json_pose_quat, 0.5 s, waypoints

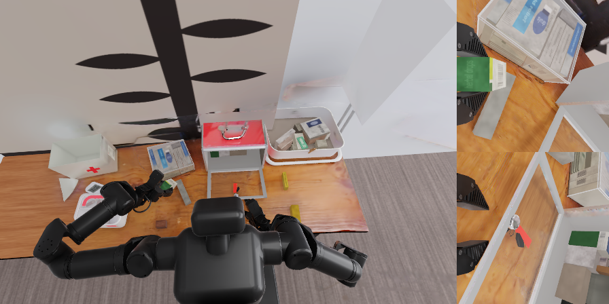R 300 -108 54, 67 38 -64, 49 -87 -1, 43. L 388 272 141, 51 -21 -84, -64 -74 -20, 43. Camera -146 -41 1357, 51 -1 -86, -6 -100 -2
{"right": {"position": [0.300, -0.108, 0.054], "rotation": [0.111, -0.877, -0.226, -0.409], "gripper": 0.043}, "left": {"position": [0.388, 0.272, 0.141], "rotation": [0.002, 0.888, -0.360, 0.287], "gripper": 0.043}}

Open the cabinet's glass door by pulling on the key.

{"right": {"position": [0.277, -0.117, 0.036], "rotation": [0.108, -0.882, -0.243, -0.390], "gripper": 0.044}, "left": {"position": [0.396, 0.142, 0.168], "rotation": [0.027, 0.701, -0.486, 0.521], "gripper": 0.038}}
